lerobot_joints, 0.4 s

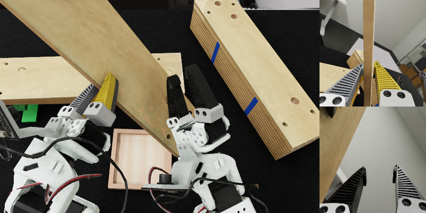R joints -25 -91 81 -15 -21, 168 -45 276, 81 38 44, -19 -55 82, 25. L joints 17 -85 43 43 -52, 154 41 273, 92 -38 -1, -31 -76 58, 8. Camera -13 -6 573, 43 -3 -90, 0 -100 3
{"right_j1.pos": -25.3, "right_j2.pos": -91.2, "right_j3.pos": 80.5, "right_j4.pos": -14.7, "right_j5.pos": -21.5, "right_grip.pos": 23, "left_j1.pos": 17.0, "left_j2.pos": -84.6, "left_j3.pos": 43.3, "left_j4.pos": 42.5, "left_j5.pos": -51.6, "left_grip.pos": 7}

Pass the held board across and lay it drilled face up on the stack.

{"right_j1.pos": -37.2, "right_j2.pos": -93.5, "right_j3.pos": 83.9, "right_j4.pos": -15.4, "right_j5.pos": -11.4, "right_grip.pos": 22, "left_j1.pos": 13.1, "left_j2.pos": -69.6, "left_j3.pos": 56.8, "left_j4.pos": 17.0, "left_j5.pos": -21.1, "left_grip.pos": 0}
